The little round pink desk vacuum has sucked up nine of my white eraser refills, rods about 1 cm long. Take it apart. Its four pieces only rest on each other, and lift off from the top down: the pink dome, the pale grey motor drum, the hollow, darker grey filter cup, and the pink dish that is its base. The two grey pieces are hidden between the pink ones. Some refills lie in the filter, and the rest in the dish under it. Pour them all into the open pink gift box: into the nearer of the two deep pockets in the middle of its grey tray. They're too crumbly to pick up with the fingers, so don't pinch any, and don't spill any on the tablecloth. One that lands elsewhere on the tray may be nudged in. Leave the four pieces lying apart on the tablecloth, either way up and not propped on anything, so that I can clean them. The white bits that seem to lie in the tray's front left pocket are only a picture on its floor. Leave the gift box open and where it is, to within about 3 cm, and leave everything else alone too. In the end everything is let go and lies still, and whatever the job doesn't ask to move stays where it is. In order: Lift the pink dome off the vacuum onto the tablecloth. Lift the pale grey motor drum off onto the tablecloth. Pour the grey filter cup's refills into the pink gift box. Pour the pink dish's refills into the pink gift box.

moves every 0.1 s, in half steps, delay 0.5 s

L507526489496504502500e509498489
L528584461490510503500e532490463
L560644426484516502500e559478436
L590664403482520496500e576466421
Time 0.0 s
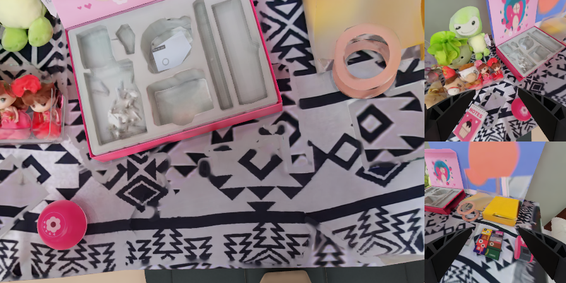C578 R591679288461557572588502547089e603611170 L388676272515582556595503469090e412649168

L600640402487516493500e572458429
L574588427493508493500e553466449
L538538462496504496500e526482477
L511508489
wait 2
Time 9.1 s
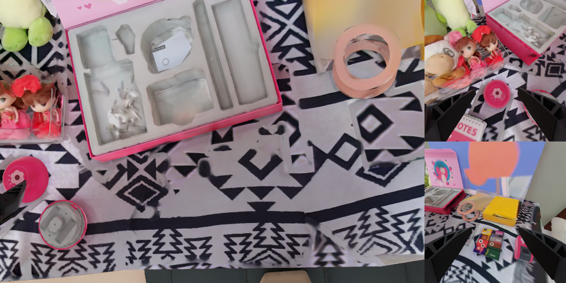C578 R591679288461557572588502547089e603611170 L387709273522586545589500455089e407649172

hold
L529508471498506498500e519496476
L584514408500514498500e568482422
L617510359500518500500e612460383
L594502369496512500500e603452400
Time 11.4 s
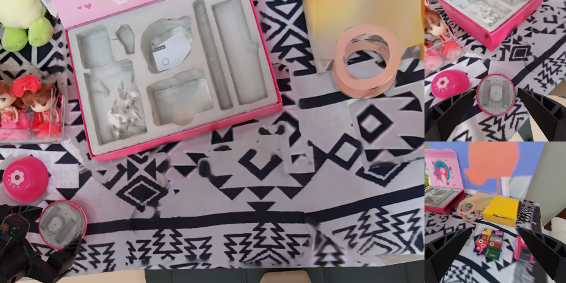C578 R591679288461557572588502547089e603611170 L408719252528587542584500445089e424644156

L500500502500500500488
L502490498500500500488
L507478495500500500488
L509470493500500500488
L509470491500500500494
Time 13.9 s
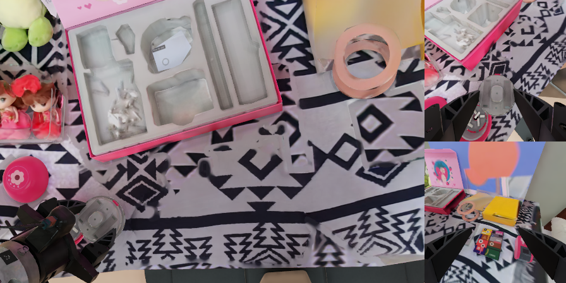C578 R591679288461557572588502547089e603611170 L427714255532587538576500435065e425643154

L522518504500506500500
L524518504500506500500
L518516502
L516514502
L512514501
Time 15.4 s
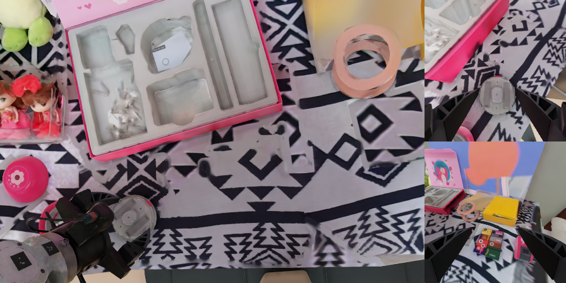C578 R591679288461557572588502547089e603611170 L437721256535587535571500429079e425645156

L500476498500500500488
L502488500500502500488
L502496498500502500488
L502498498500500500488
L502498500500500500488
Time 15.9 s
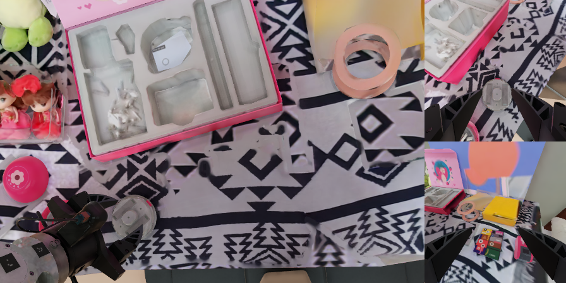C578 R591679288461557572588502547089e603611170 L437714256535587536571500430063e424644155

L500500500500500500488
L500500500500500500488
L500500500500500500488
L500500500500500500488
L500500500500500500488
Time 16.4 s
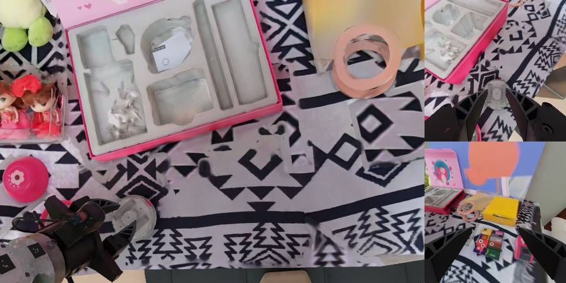C578 R591679288461557572588502547089e603611170 L437712256535587536571500429042e424643155

L500500500500500500490
L500500500500500500494
hold
hold
hold
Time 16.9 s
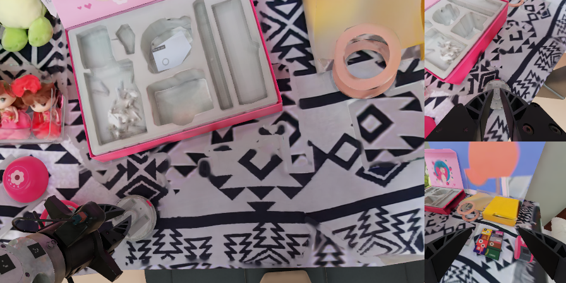C578 R591679288461557572588502547089e603611170 L437712256535587536571500429020e424643155

L494504495498500498500e498498500
L479518486499502492500e490494499
L452530473499502486500e478486498
L423534462500498482500e470478497
L397524463506494481500e464474498
L374508469514488481500e464472500
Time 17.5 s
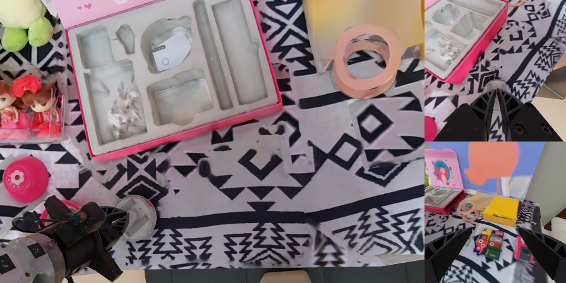C578 R591679288461557572588502547089e603611170 L437712256535587535571500429012e423643154

L362490476520484486500e464472500
L365476484521482492500e468474503
L386470491518484498500e474480501
L426478493512490499500e484486502
L468492495506496501500e494494501
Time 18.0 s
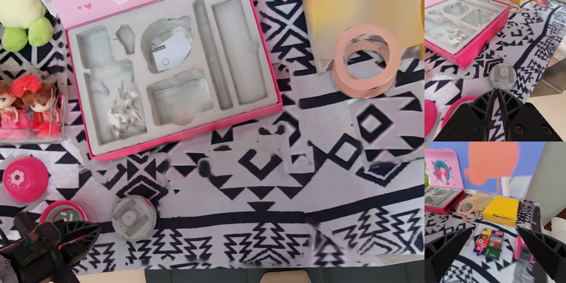C578 R591679288461557572588502547089e603611170 L422716250548578541570493429012e418639154

L492498497
hold
hold
hold
hold
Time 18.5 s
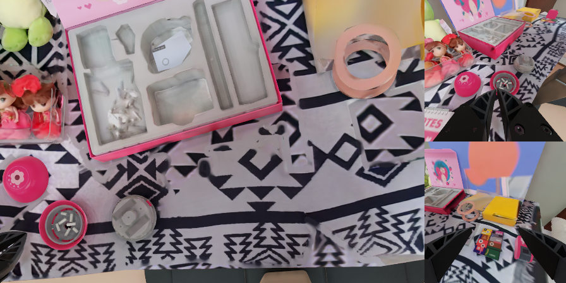C578 R591679288461557572588502547089e603611170 L396711248547567558578500437012e412634155

L503508506
L509516513
L514522518
L514522520
L512518517
L510518517
L510520519
L512522519
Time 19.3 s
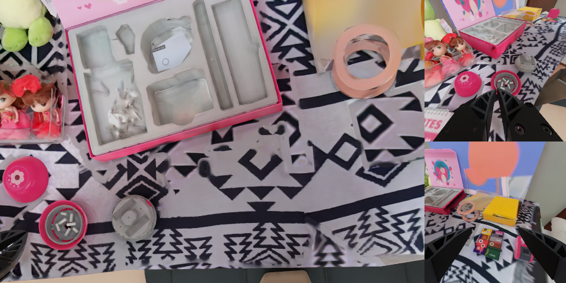C578 R591679288461557572588502547089e603611170 L397713249546567558578500437012e412635155

L512520519
L512518517
L509516515
L505516515
L505516513
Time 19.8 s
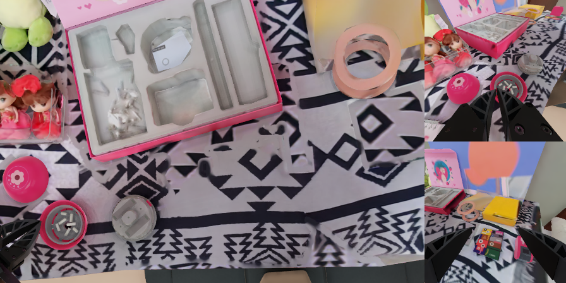C578 R591679288461557572588502547089e603611170 L400717253546567558578500437012e411638158

L507516511
L506510505498500500488
L502504502500500500488
hold
hold
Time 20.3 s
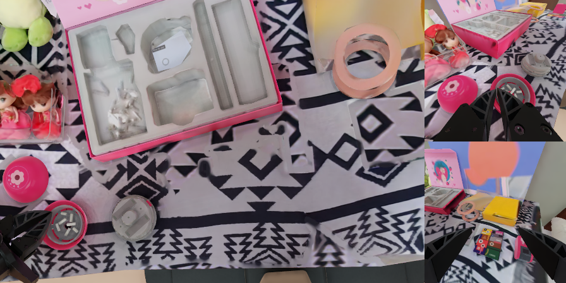C578 R591679288461557572588502547089e603611170 L402722257547567558578500437012e411641160

hold
hold
L500490500
L500478500
L500468498
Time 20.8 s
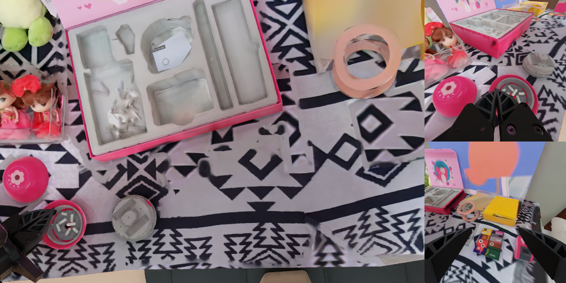C578 R591679288461557572588502547089e603611170 L403723258547567558578500437003e411642161

L500468498
L500470498
L502470498
L502478498
L500478498
L500472498
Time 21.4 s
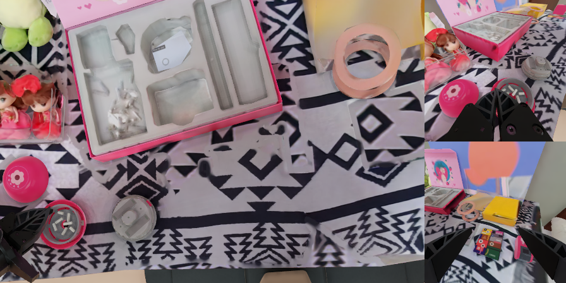C578 R591679288461557572588502547089e603611170 L403719258546567558578501437003e411640160

L500468498
L502468498
L502470498
L502470498
L500478498
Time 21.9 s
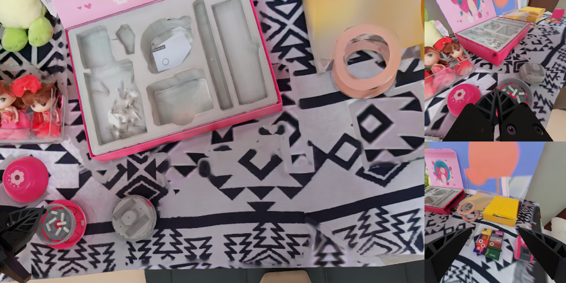C578 R591679288461557572588502547089e603611170 L403713258546567558578501437003e411638158

L500490498
L502496498
hold
hold
hold
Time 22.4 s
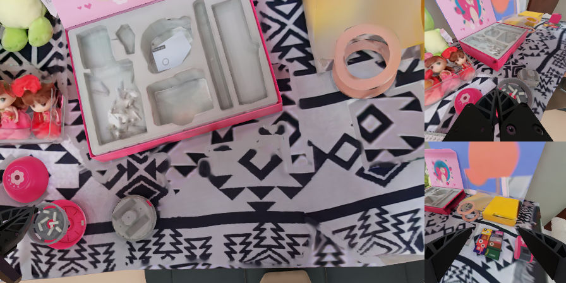C578 R591679288461557572588502547089e603611170 L403705258546567558578501437003e411635156

hold
L506500503500502498498e498502504
L520504516502508498498e497514512
L541506536506516501498e494528523
L563504555512524501498e492540535
L581500571518532502498e491550547
L596498582520540504498e488556561
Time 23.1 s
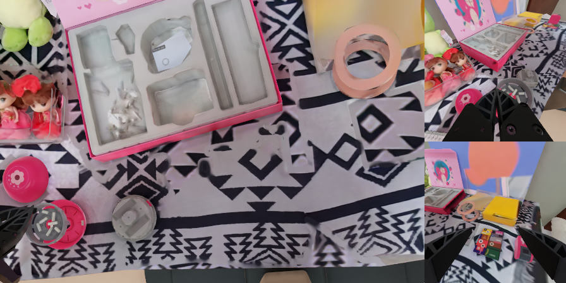C578 R591679288461557572588502547089e603611170 L403705258547567558578500437002e411636156

L606490589523544506498e486560575
L609482593527548511498e485558585
L611476594529552515498e484554597
L609468593530556521498e483546607
L600464588532556525498e483536611
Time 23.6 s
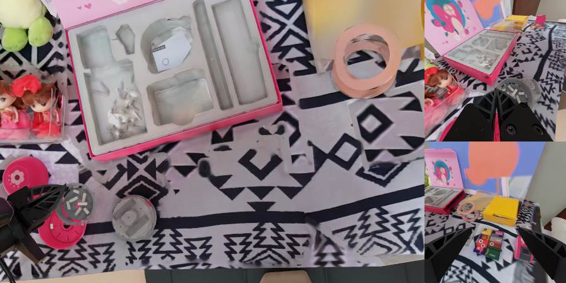C578 R591679288461557572588502547089e603611170 L417706268557563553564506424002e410643164

L588460585535554530498e483526613
L575460578535552534498e485514611
L561458572532550537498e485504609
L547458569532544537498e485494605
L532460565530540537498e485486593
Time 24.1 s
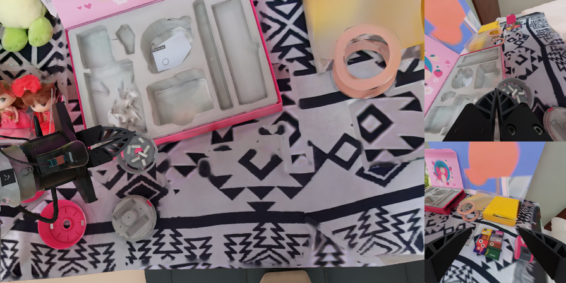C578 R591679288461557572588502547089e603611170 L444703288569562537522531407002e407656185

L520466556528534537498e488482583
L509468551525528533498e489480569
L504472541519522528498e490480555
L499478534516514522498e492482541
L498486520509508513498e496488524
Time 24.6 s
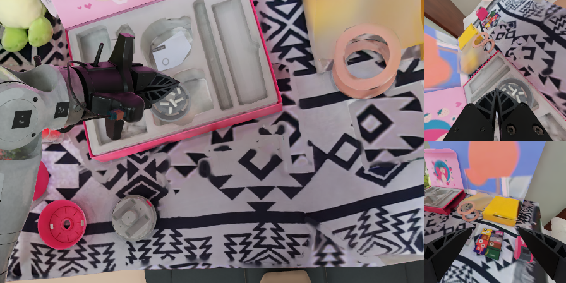C578 R591679288461557572588502547089e603611170 L461696305562574526470553421002e403658211

L499492508503504506498e497494510
L498498504
hold
hold
hold
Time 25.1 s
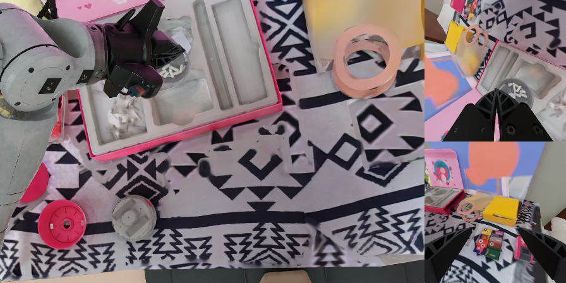C578 R591679288461557572588502547089e603611170 L463690314549583528443555438002e401654225

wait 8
L503504494516504502498
L505510486532510505498
L507520471533512507498
L505524468531512507498e476488423
L505526468534512505498e478484423
L503526468534512505498
L503530466532512503498
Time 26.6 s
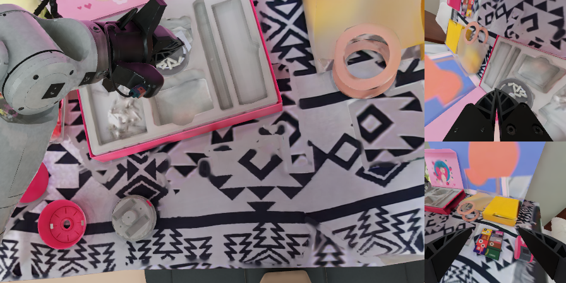C578 R591679288461557572588502547089e603611170 L463689316547581535439558446002e400654223

L503530468532512503498
L501530468532512503498
L503528470532512501498
L498524478516506500498
L498518478516506500498
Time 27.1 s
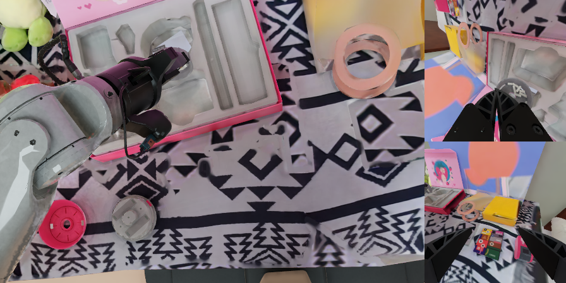C578 R591679288461557572588502547089e603611170 L464693311548568556432569475002e395651205

L500500482530510499498
L497512472534512499498
L497514472532510499498
L498514480516506500498
L500510484516506500498
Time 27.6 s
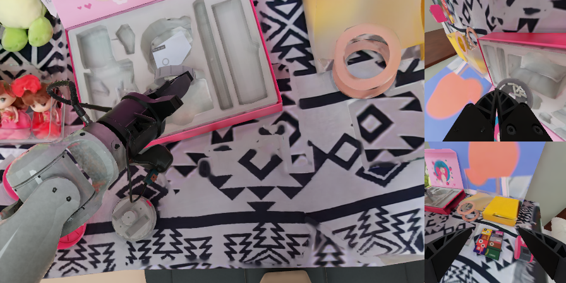C578 R591679288461557572588502547089e603611170 L465698307553552568430571500002e393647193

L499504488524508496498
L497512486518506498498
L497506488518506498498
L499498488522506496498
L497504488521506496498
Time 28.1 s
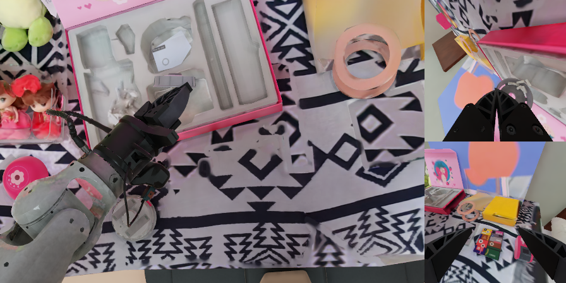C578 R591679288461557572588502547089e603611170 L464698302559532574431568525002e393644188

L499502494512504497498
L498494500
L500484502
L500476500
L500474500
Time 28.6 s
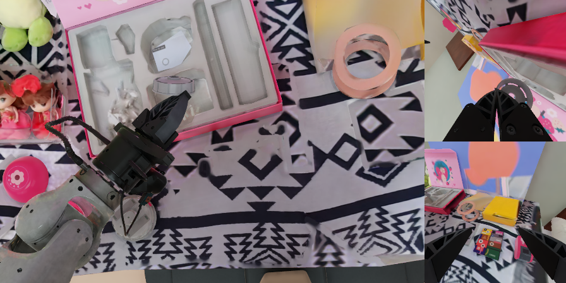C578 R591679288461557572588502547089e603611170 L464698299564516575435563543002e394646187

L500482500
L498492500
hold
hold
hold
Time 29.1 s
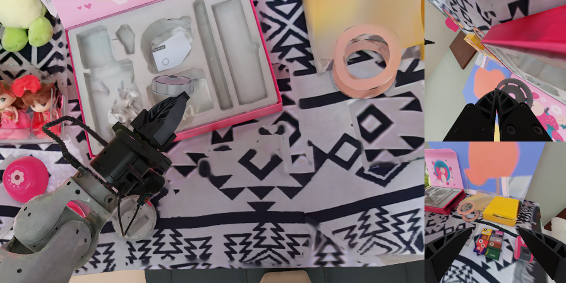C578 R591679288461557572588502547089e603611170 L464696299565513575436561546002e394646187

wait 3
L500500500469494465498
L500500500439488430498
L502496500430486417498
L502496500430486417498
L500498500430486417498
L500498500430486417498
L498500502428484418498
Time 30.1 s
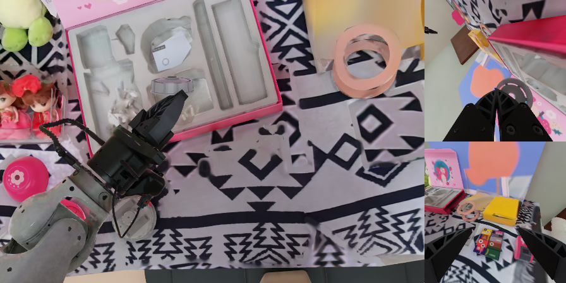C578 R591679288461557572588502547089e603611170 L463694299565513574447578533002e394645186

L498502502428486418498
L502498500430486417498
L500500500432486421499
L502502498459494452499
L502500500457494451499
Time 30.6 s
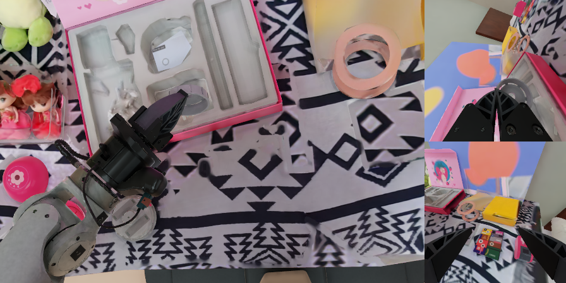C578 R591679288461557572588502547089e603611170 L464694299565512575520592467002e397647184

L500500502437488429499
L502498500460494454499
L504498498491500489498
hold
hold
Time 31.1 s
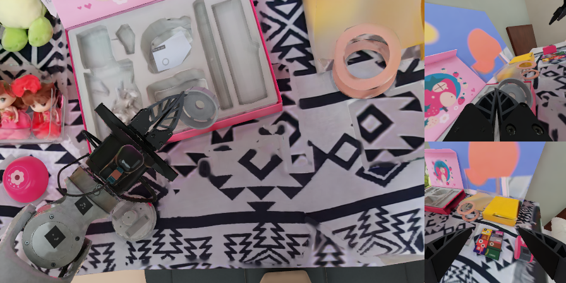C578 R591679288461557572588502547089e603611170 L463693299565512575569533435002e397647184

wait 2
L504504498e504504496
L519512490496504504499e513510489
L532520479489508509499e526516479
L539524472482510514499e540520466
L534530465478508518499e550522459
L522534462476504518499e559522454
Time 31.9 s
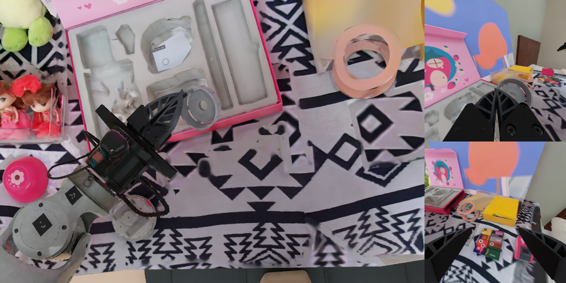C578 R591679288461557572588502547089e603611170 L463693299565512575575500434002e397647184

L504540458472498519499e565518450
L484542456468494521499e569514451
L470538455466490521499e567510452
L460532456468484517499e565504458
L458524458471482513499e556500463
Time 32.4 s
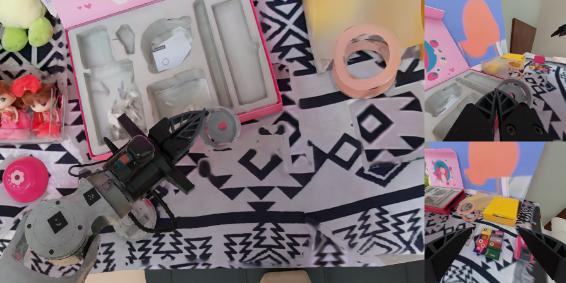C578 R591679288461557572588502547089e603611170 L471701292568532566570499429002e405650178

L464520462475484510499e543498472
L478508478487490505499e528498485
L491502491e513500493
hold
hold
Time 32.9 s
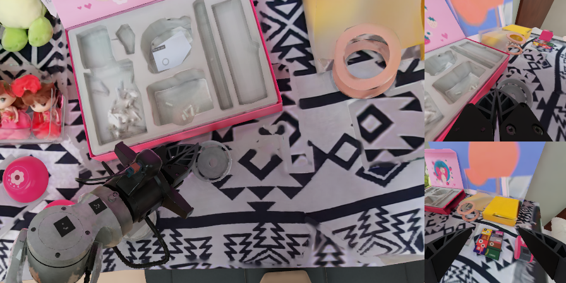C578 R591679288461557572588502547089e603611170 L465712281554562556576492435002e419653167

hold
hold
L500522500e501504506
L500560500e503512512
L500572500e504516517
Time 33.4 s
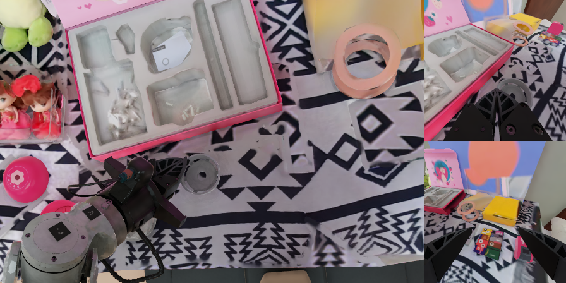C578 R591679288461557572588502547089e603611170 L461714277549568554580490440002e425653164

L500540500e503510510
L502510502
hold
hold
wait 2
L500500502500500500514
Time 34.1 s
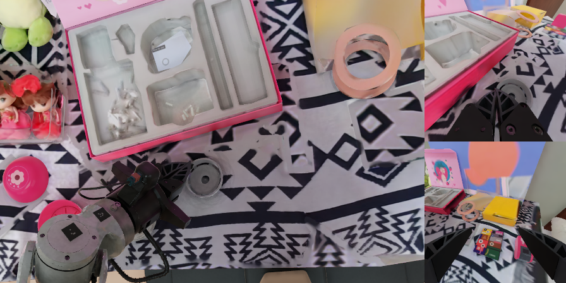C578 R591679288461557572588502547089e603611170 L461724277549569554580490440002e425655165

L500502500500500500510
L502490498500500500540
L504478496500500500540
L504470496500500500540
L502470496500500500540
L502470496500502500534
L503472494500502500519
L502472496500500500505
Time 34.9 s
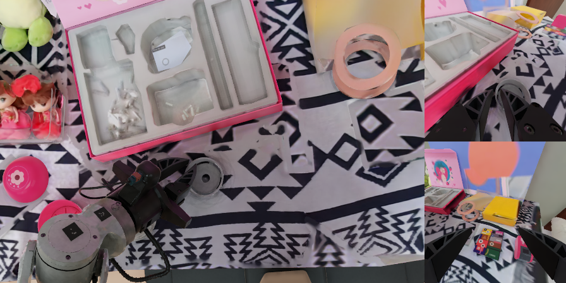C578 R591679288461557572588502547089e603611170 L461723277549569554580490440033e426655165

L505472494
L505468494
L505468494
L504470496
L504474496
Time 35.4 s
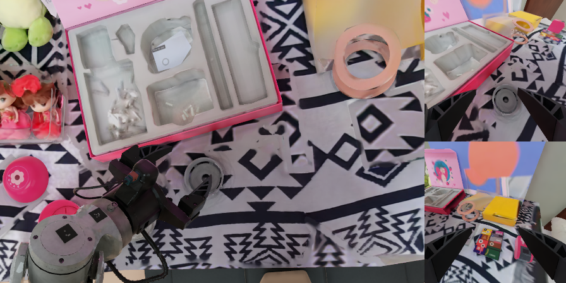C578 R591679288461557572588502547089e603611170 L462716276549569554580490440089e425653163

L502484496
L500494496
hold
hold
hold
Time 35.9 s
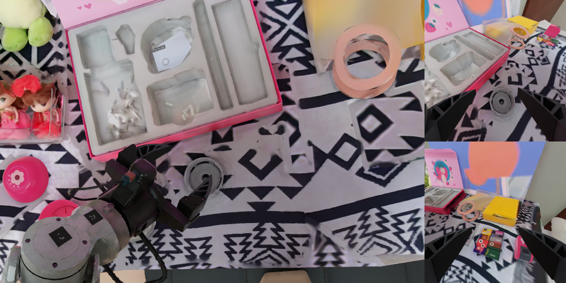C578 R591679288461557572588502547089e603611170 L463709276549569554580490441089e425651161

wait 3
L494504497e498500500
L479514494498502496500e496496498
L451528483499502492500e495492493
L420536474501500490500e491484489
L393536461503500490500e489480485
L370530451507500493500e489478485
L353518439511498495500e490476483
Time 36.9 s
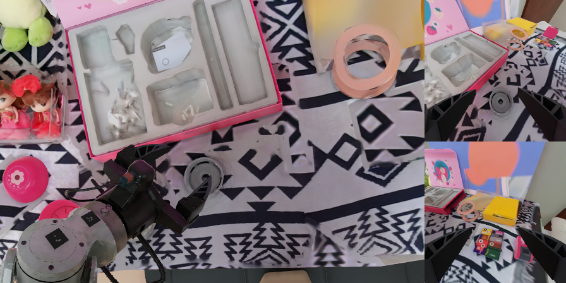C578 R591679288461557572588502547089e603611170 L462707275550568554579489440089e424650161

L346506428512496499500e490474483
L347492422514496503500e490474483
L357482421514496505500e489476485
L376480429513496509500e491478487
L407482442511496509500e495484489
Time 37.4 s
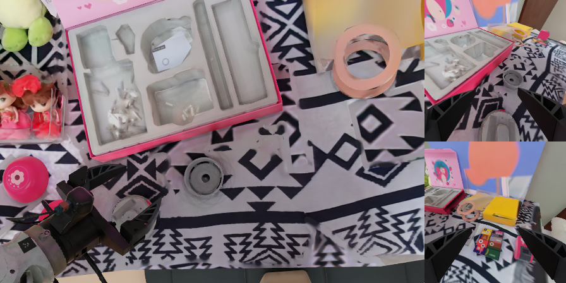C578 R591679288461557572588502547089e603611170 L440713267558559556576486437089e422646158

L444488462505498507500e497490494
L476498483e498496498
L494500495
hold
hold
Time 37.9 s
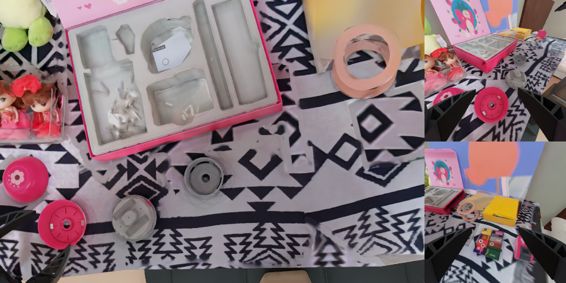C578 R591679288461557572588502547089e603611170 L407708249555553565577497436089e420641155

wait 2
L505510507
L509520511
L513524515
L512524517e485498507
L512524517e483496506
L513526511
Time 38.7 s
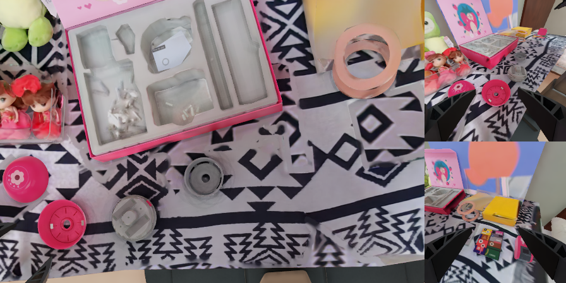C578 R591679288461557572588502547089e603611170 L402708246554553566577500437089e419640154

L509520509
L509518513
L509522515
L512524517
L512524517
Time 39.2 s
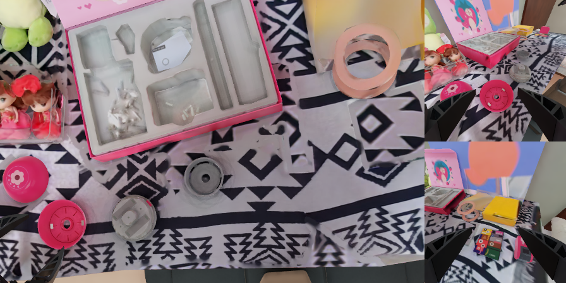C578 R591679288461557572588502547089e603611170 L405713249553553566578500437089e418641156

L512524517
L510524517
L509518515
L505514509
L502514502
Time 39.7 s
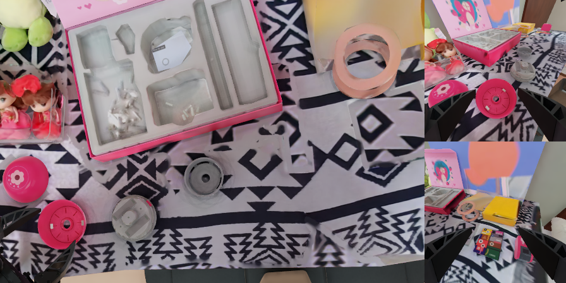C578 R591679288461557572588502547089e603611170 L407718252554553566577500437089e418644158

L500510502500498500460
L500504502500498500460
L502502502500500500460
L502502500500500500460
L500502500500500500460
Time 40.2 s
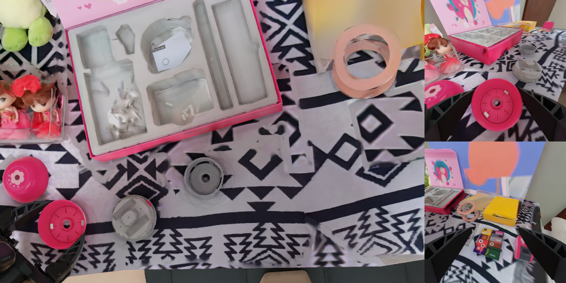C578 R591679288461557572588502547089e603611170 L409723255554553566577500437089e418646160

L500490500
L500478500
L500468500
L500468498
L500470498
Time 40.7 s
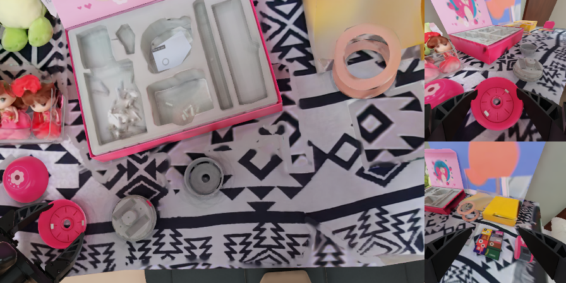C578 R591679288461557572588502547089e603611170 L409723255553553566578500437081e418647161

L500472498
L500470498
L500470500
L500470500
L502468498
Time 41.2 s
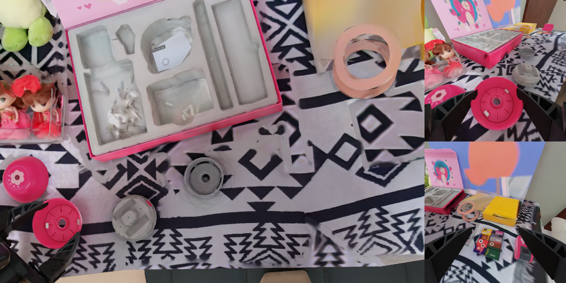C578 R591679288461557572588502547089e603611170 L409718255553553566578500437081e418644159

L502468498
L500472498
L500484498
L500494498
hold
